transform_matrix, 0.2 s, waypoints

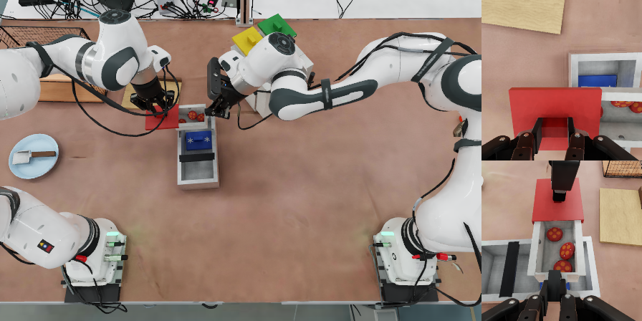R 392 122 207, -4 57 -82, 100 6 -1, 17. L 388 294 204, -12 -5 -99, 5 -100 4, 32. Camera -90 27 1044, 34 0 -94, 0 -100 0
right matrix: -0.046 0.998 -0.039 0.392 0.819 0.061 0.571 0.122 0.572 -0.006 -0.820 0.207; gripper: 0.017
left matrix: 0.991 0.055 -0.124 0.388 0.049 -0.998 -0.046 0.294 -0.127 0.040 -0.991 0.204; gripper: 0.032

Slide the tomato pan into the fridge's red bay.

right matrix: -0.047 0.998 -0.039 0.392 0.819 0.061 0.570 0.122 0.572 -0.005 -0.821 0.207; gripper: 0.000
left matrix: 0.990 0.058 -0.126 0.387 0.052 -0.997 -0.050 0.291 -0.129 0.043 -0.991 0.206; gripper: 0.000
